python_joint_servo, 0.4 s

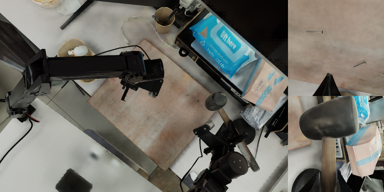R joints -7 77 41 7 -20 -80, 405 -289 144, 83 25 -50, 55 -22 81, 20. L joints -39 124 104 -70 -9 34, 337 61 57, 5 14 -99, -96 -26 -8, 1. Camera 180 -122 1022, 14 11 -98, 64 -77 0
right.servo_j([-0.113, 1.341, 0.709, 0.117, -0.346, -1.396])
right.gripper.move(0.020)
left.servo_j([-0.683, 2.170, 1.808, -1.230, -0.163, 0.595])
left.gripper.move(0.001)

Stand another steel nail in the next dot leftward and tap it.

right.gripper.move(0.000)
left.servo_j([-0.683, 2.132, 1.785, -1.158, -0.131, 0.555])
left.gripper.move(0.000)
